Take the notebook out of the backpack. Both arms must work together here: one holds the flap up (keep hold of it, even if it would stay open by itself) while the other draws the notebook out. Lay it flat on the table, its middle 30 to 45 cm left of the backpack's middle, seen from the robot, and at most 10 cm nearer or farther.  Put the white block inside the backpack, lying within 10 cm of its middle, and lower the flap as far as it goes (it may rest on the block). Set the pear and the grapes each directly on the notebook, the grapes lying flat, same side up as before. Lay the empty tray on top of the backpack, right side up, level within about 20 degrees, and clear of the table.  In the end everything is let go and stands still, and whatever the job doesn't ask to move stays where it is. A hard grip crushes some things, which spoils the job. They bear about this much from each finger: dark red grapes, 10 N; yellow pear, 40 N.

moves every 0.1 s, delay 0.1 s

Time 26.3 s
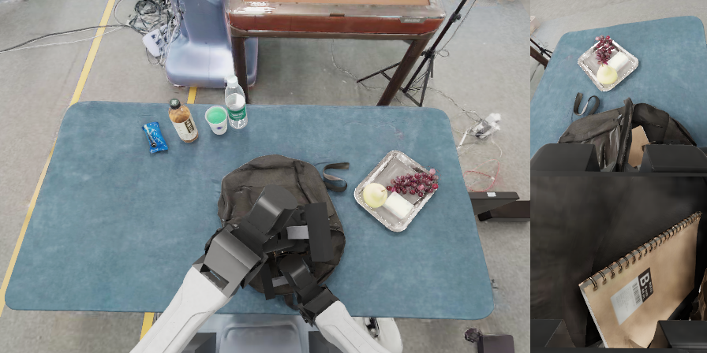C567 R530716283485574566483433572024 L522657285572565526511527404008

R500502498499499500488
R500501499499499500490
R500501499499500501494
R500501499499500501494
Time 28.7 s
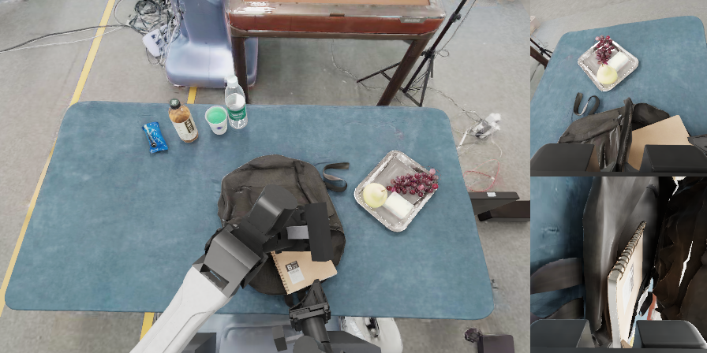C567 R538706256484541590487409540008 L522657285572565526511527404008

R512492491506510506500
R511494491505508505500
R509495490505507505504
R508496491504507505500
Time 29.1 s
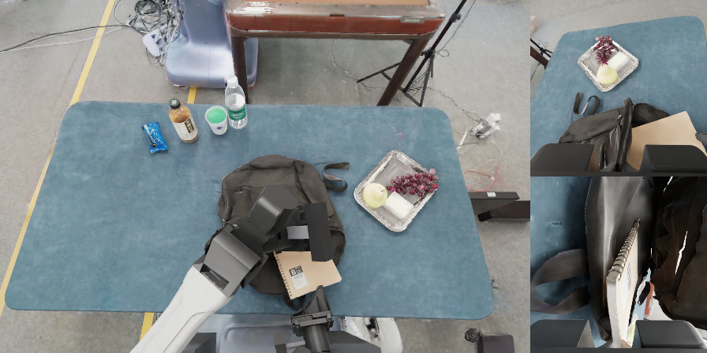C567 R539705253488538592490408537007 L522657285572565526511527404008

R508497491503506505500
R507496492503506506500
R504496492503506507500
R502496495503505507500
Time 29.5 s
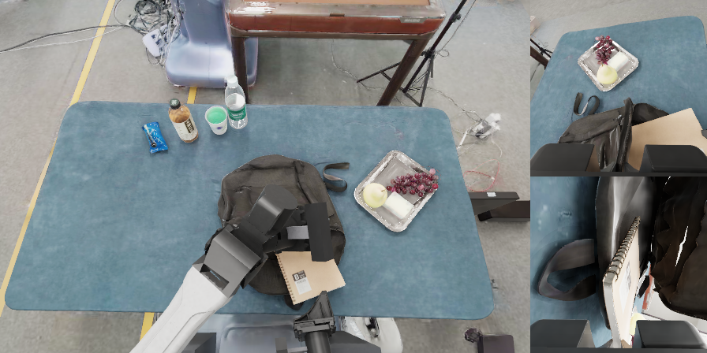C567 R542706250492536593488407535007 L522657285572565526511527404008

R500495498503505509500
R498495500502504508500
R498495501501503507500
R498494501501502506500
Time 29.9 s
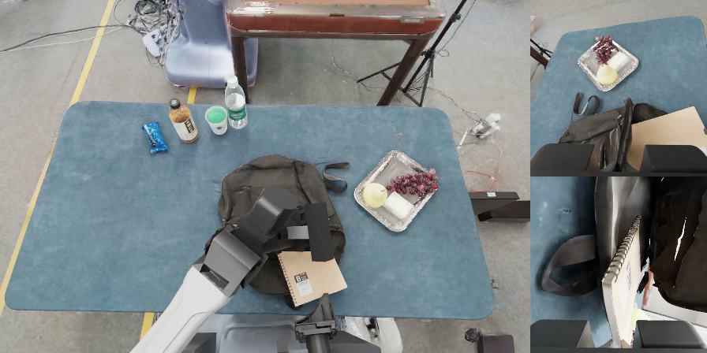C567 R542706249493535593492406534007 L522657285572565526511527404008

R497494501501502506500
R497495501501502505500
R497495501501502505500
R497495501501502505500
R497495501501502506500
R497494501501502506500
R497494501501502506500
R497495501501502505500
R497495501501502505500
R497495501501502505500
R497494501501502506500
R497494501501502506500
R497495501501502506500
R497495501501502505500
R497495501501502505500
R497495501501502505500
R497494501501502506500
R497494501501502506500
R497494501501502506500
R497495501501502505500
R497495501501502505500
R497495501501502505532
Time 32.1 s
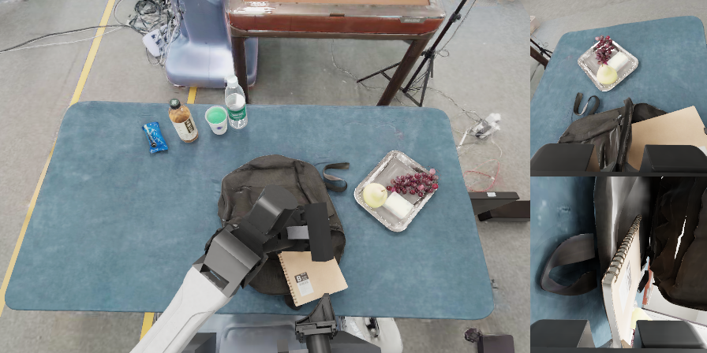C567 R543706249493535594492406534007 L522657285572565526511527404008

R496494501501501506532
R496494501501501505522
R496494501501501505500
R496494501501501505500
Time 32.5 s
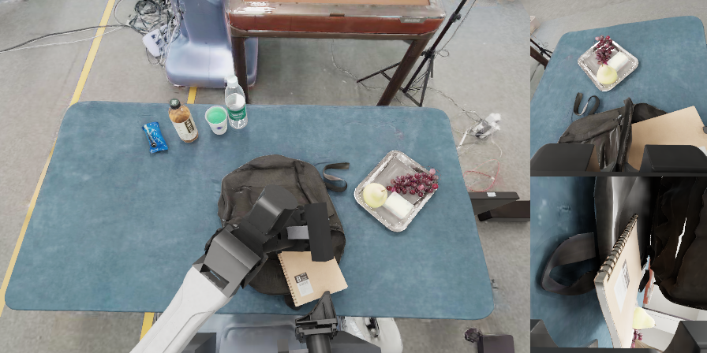C567 R543706249494535594492406534039 L522657285572565526511527404008

R496494501501501504500
R496494501501501504500
R496494502501501504500
R495494503501501504500
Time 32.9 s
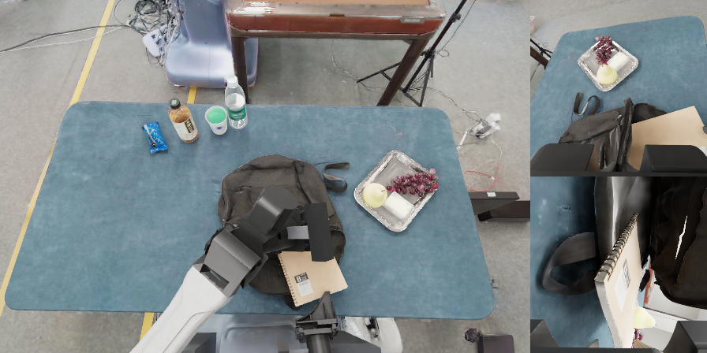C567 R543706249494535594493406534039 L522657285572565526511527404008

R494494505501500504500
R493494507501500504500
R494496508
R496499509
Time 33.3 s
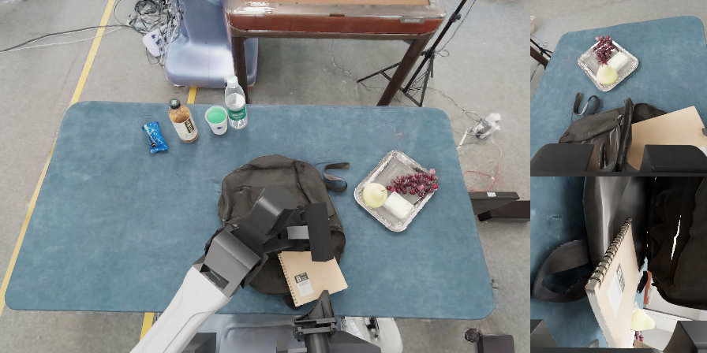C567 R541705250493533594497406533039 L522657285572565526511527404008

R496500509
R496501509
R497502508
R497502508
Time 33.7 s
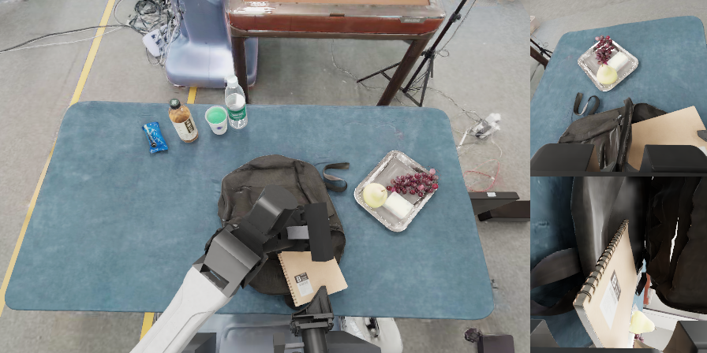C567 R540705253493533594498406533039 L522657285572565526511527404008

R497502508
R497502509
R497502509
R498501506499499499462
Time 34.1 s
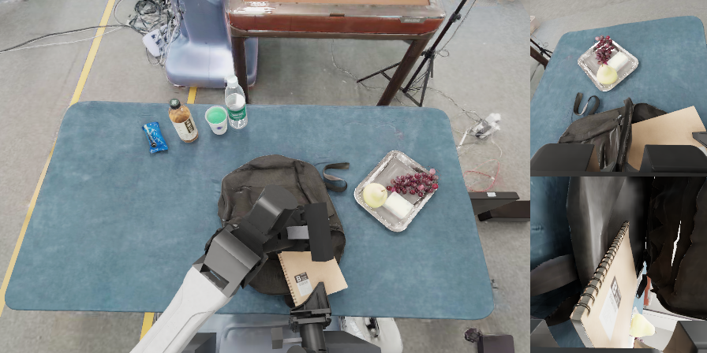C567 R539706256493533594497406533039 L522657285572565526511527404008

R499500503499499499462
R499498502500499501477
R499501502499500502492
R499502502498499502492
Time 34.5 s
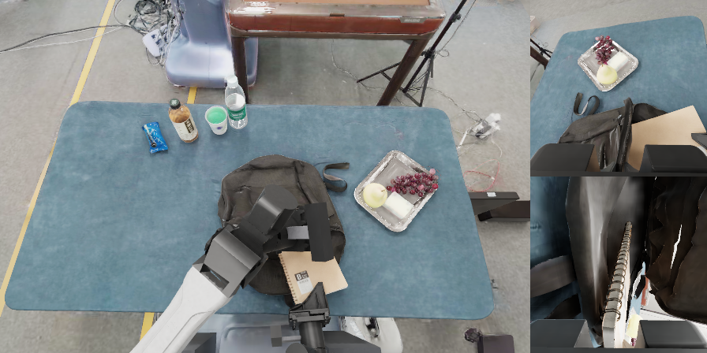C567 R539706256494533594495406532009 L522657285572565526511527404008

R498502502498499502492
R498501501498499502492
R498501501499499503492
R498501501499499503492
R498502501498499503492
R498502501498499502492
R498502501498499503492
R498502501498499503492
R498502501498499503492
R498502501498499503492
R498501501498499503492
R499501501
R499501501
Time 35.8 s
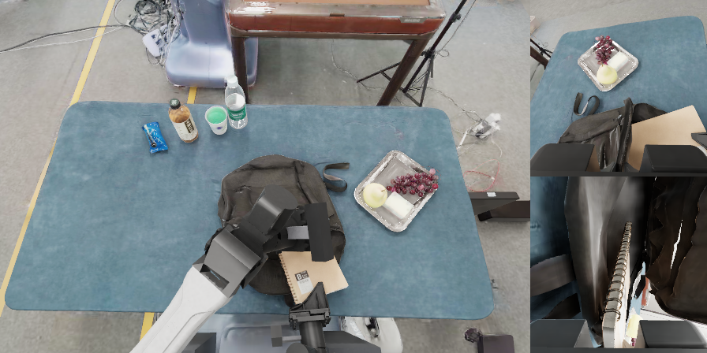C567 R539706256494533594495406533009 L522657285572565526511527404008

R498502501
R498502501
R498502501
R498502501
R498502501
R498501501
R498501501
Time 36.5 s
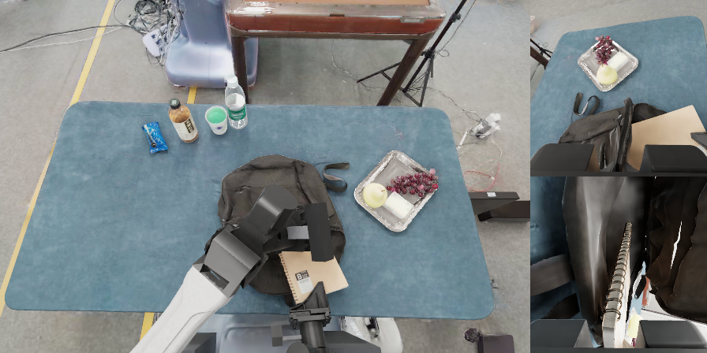C567 R539706256494533594496406533009 L522657285572565526511527404008

R498501500
R498501500
R498501500
R498501500
R498501500
R498501500
R498493499
R498486498
R497473497
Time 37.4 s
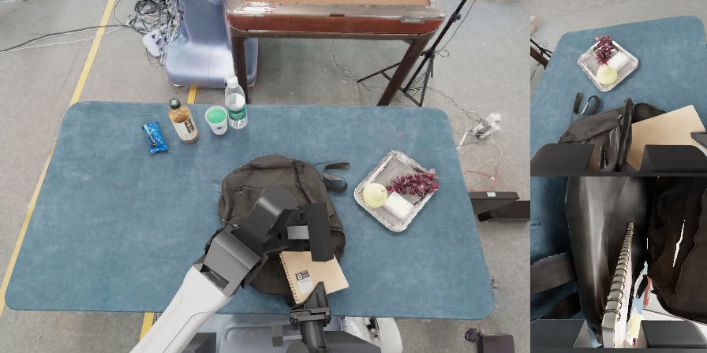C567 R540705256494536593493407535009 L522657285572565526511527404008

R496463496503500503492
R491461492503498506492
R486461489502496509492
R481463485501494511493
